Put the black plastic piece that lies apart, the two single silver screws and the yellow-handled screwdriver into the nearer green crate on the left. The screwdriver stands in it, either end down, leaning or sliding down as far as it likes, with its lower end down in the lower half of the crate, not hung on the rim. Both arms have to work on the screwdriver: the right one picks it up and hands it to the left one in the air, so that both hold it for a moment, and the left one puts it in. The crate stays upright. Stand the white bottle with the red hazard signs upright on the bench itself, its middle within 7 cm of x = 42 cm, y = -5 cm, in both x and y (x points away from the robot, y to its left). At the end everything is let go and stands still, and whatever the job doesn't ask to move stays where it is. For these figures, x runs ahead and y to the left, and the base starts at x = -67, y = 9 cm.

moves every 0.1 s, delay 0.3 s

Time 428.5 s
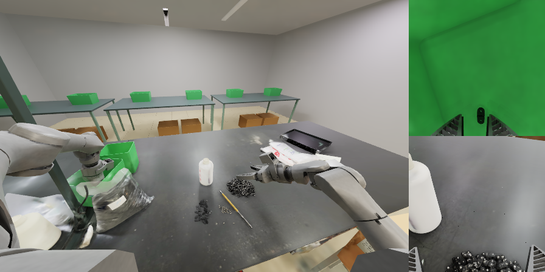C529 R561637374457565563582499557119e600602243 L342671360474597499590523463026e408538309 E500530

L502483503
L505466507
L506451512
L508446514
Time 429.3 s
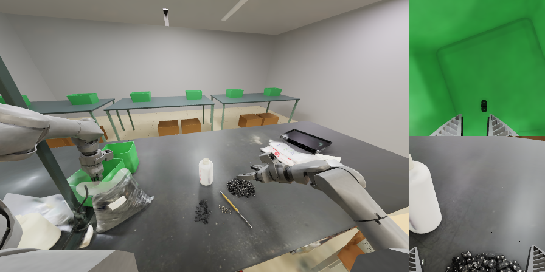C529 R561637374457565563582499557119e600602243 L345651363475597498590522462026e405523306 E500530

L507464508497511500500
L507464509497514500500
L510462513497517499500
L511462513497518499500
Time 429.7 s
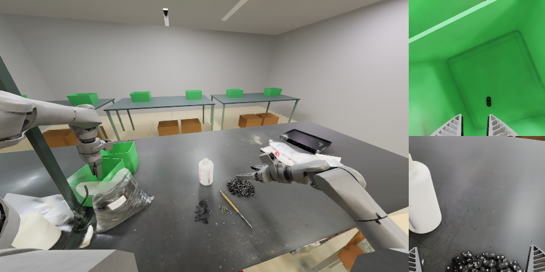C529 R561637374457565563582499557119e600602243 L347637366474597497585521452026e404514303 E500530

L515464512497518499500
L520465511497519498500
L526469508498519498500
L530473506498518498500
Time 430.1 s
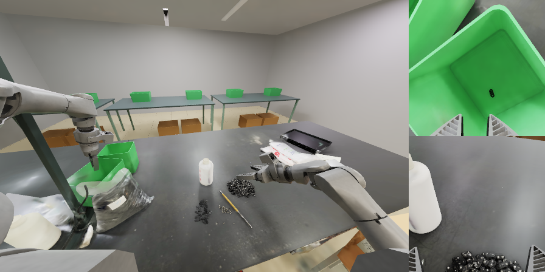C529 R561637374457565563582499557119e600602243 L351623369474597498572517433026e403505300 E500530

L534479504498517497500
L534483503499517497500
L535487500499516498500
L537489499499514497500e501483488
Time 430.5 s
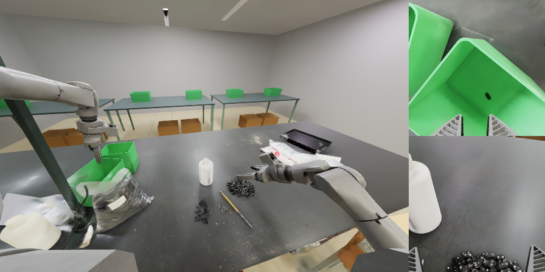C529 R561637374457565563582499557119e600602243 L361613371477597500553513416026e402497295 E500530

L538491498499513497500e502484491
L538490501500513498500
L538493499500512498500
L536495498500511498500
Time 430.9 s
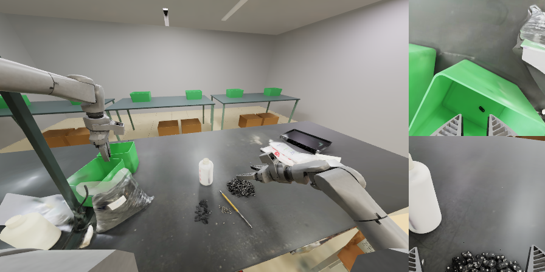C529 R561637374457565563582499557119e600602243 L375610370481598502536509407026e402492291 E500530

L536498496500509498500
L536500495500508498500
L536502494500506498500
L535504493499504498500e507492501
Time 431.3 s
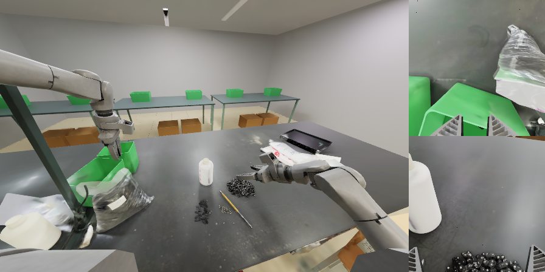C529 R561637374457565563582499557119e600602243 L390608369484599504523507403026e402488288 E500530

L535506492499503498500e508493504
L533507492
L533509491500500499500
L532512489
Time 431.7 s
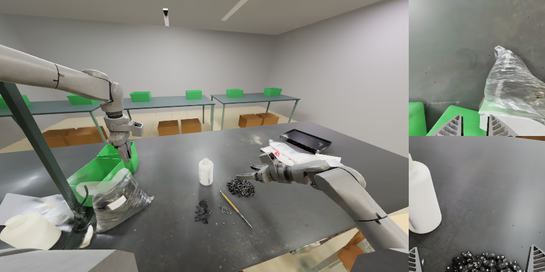C529 R561637374457565563582499557119e600602243 L404610366487599503516506402026e403486288 E500530

L531515488499498499500
L531516487499496499500
L530517486499496500500
L530517486499496500500
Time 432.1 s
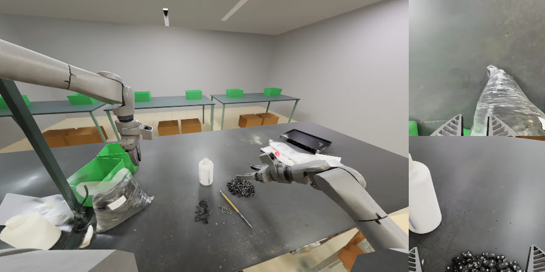C529 R561637374457565563582499557119e600602243 L418614363489599504518506402026e406486290 E500530

L529518485499496500500
L528518485499497500500
L529518485499497500500
L529518485499496500500
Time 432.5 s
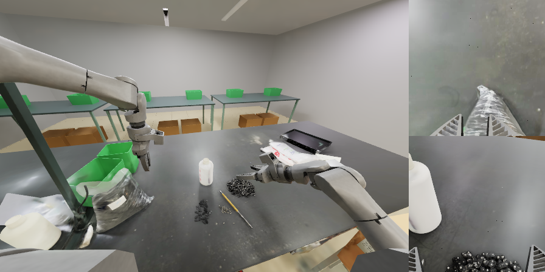C529 R561637374457565563582499557119e600602243 L431619359490599503524506403026e408488295 E500530

L528519484499496500500
L528519484498497500500
L528519484498497500500
L528519485499496500500e518507516
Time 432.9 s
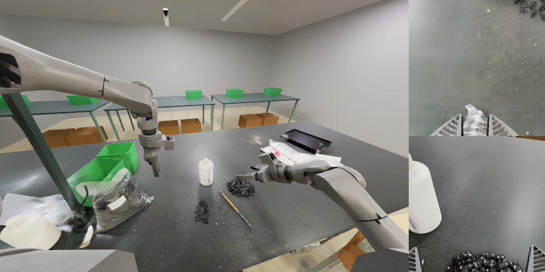C529 R561637374457565563582499557119e600602243 L444625355492600503529506404026e411492300 E500530

L527519485499496500500e521504515
L530515492500497500500
L532515492500497499500
L529517488500497500500
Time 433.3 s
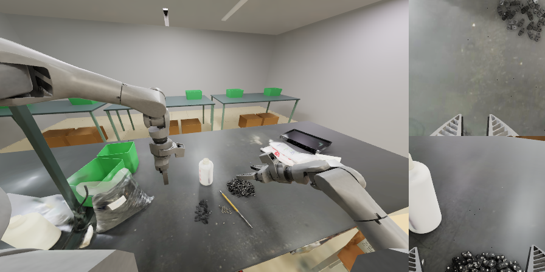C529 R561637374457565563582499557119e600602243 L456631349492600501534504406026e416496306 E500530

L528517488500497500500e528499512
L530516489500497499500e532495511
L534512495501497499500
L533512494501497499500
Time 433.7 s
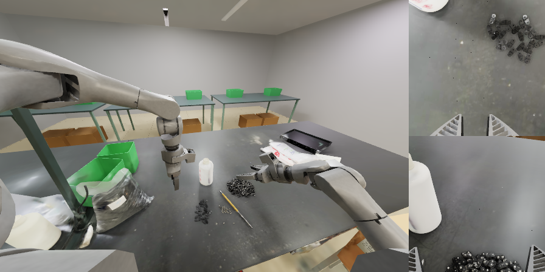C529 R561637374457565563582499557119e600602243 L468638344493600499539502408026e424499312 E500530

L532515491500497499500
L532516490500496499500
L533516490500496499500
L532516490500497499500
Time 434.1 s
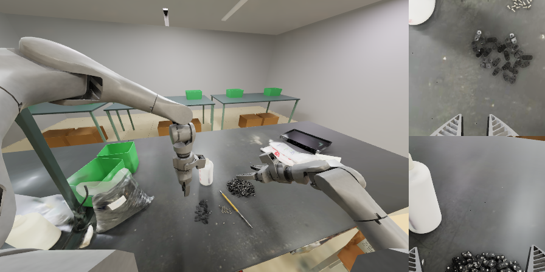C529 R561637374457565563582499557119e600602243 L481643341495600500544502410026e435499316 E500530

L532516489500497499500
L532516489500497499500
L533516489500496499500
L533516489500496499500
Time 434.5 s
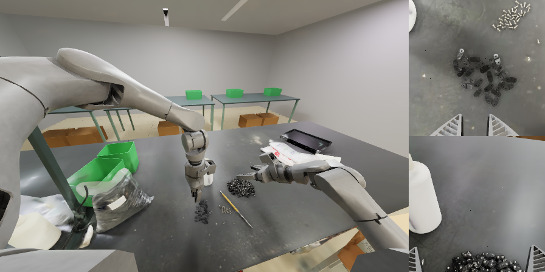C529 R561637374457565563582499557119e600602243 L493648337496600499549501413026e445503319 E500530

L534516489501497499500
L533516489501497499500
L534516489500496499500
L533515489500496499500
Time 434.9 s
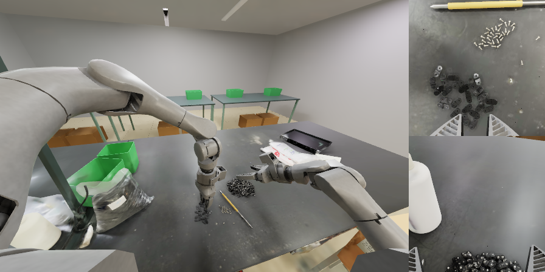C529 R561637374457565563582499557119e600602243 L506654332497600499553501415026e455508320 E500530

L533517489500497499500e520522501
L532518488500497499500e519524500
L518513491
L513515494499498499500
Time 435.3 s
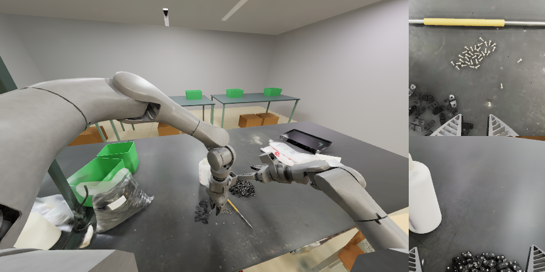C529 R561637374457565563582499557119e600602243 L519660329499600500557501418026e464514321 E500530

L512519496
L513520495
L508512496
L504511498500499499500
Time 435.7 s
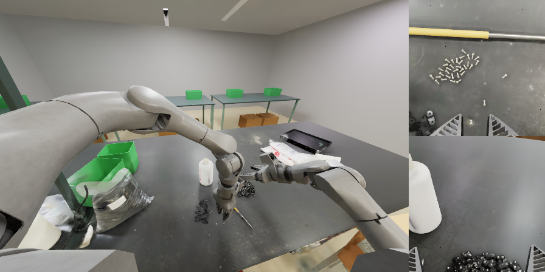C529 R561637374457565563582499557119e600602243 L525666326499600499560499420026e469521321 E500530

L502512500
L502512500
L502510500
L502509499
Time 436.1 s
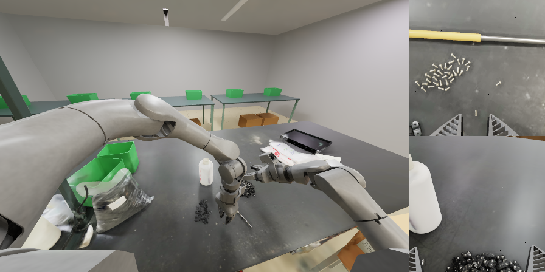C529 R561637374457565563582499557119e600602243 L527671325500600499560499420026e471525321 E500530

L501508500
L501507500
L501506500
L502506500
